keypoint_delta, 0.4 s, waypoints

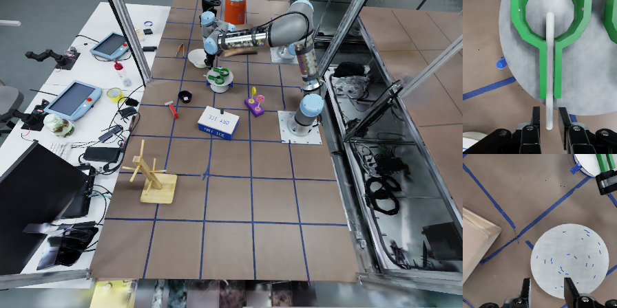R -107 753 1343, 1 100 0, -64 1 -77, 36. L -93 904 1155, 0 100 0, -35 0 -94, 22. Camera 1014, 5 88 47, 100 -5 0

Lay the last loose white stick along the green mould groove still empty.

R500500500497500497503500504 L500471500484500463513500537
